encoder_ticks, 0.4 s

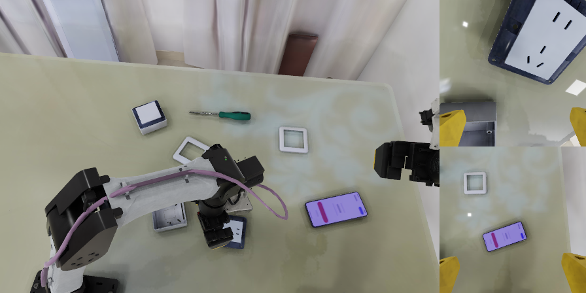R joints -13 76 99 -83 -5 -12, 274 -353 323, 49 -2 -87, 1 -100 3, 94. L joints -55 118 92 -74 5 8, 186 13 72, -17 9 -98, -88 -45 11, 94. Camera 10 -17 804, 47 3 -88, 11 -99 2
1905,2917,3169,1103,1989,1910,94,1417,3389,3093,1210,2108,2143,94

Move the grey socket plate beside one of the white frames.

1905,2917,3169,1103,1989,1910,94,1335,3418,3117,1312,2047,2369,94
